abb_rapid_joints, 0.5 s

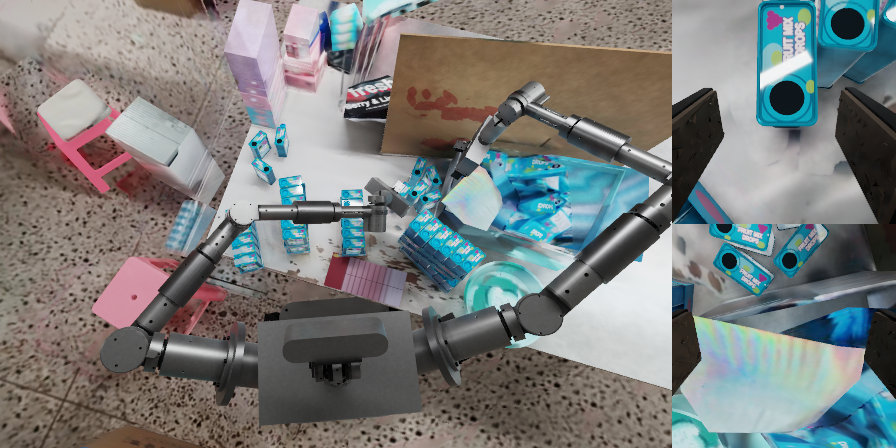R joints 2 23 -8 -95 112 66 -19, 479 -427 287, 3 5 -100, 80 -60 0, 78. L joints -5 115 0 -49 -70 47 -54, 455 -242 125, 35 -34 -87, -71 -70 -1, 53. Camera -4 -3 1340, 29 -2 -96, -8 -100 0
T_ROB_R: MoveAbsJ [2.2,22.8,-8.0,-94.5,111.6,66.0,-18.9], vmax, fine, tool0;
T_ROB_R: g_MoveTo 78.0;
T_ROB_L: MoveAbsJ [-4.7,114.8,-0.4,-48.6,-70.5,47.5,-54.4], vmax, fine, tool0;
T_ROB_L: g_MoveTo 53.4;

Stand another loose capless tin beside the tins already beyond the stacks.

T_ROB_R: MoveAbsJ [2.4,22.7,-7.8,-94.3,111.5,66.0,-19.1], vmax, fine, tool0;
T_ROB_L: MoveAbsJ [-2.3,118.5,0.6,-41.5,-72.5,44.6,-50.1], vmax, fine, tool0;
T_ROB_L: g_MoveTo 52.8;
